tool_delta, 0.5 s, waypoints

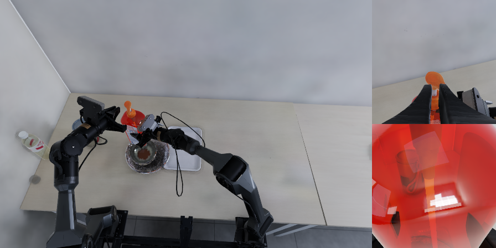R -205 829 511, -83 36 44, 47 0 88, 72. L -237 611 449, 35 36 86, 92 1 -38, 9. Camera 1055, 1 84 54, 100 -1 0

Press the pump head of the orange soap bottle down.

R500500500500500500460 L504499543500500500501
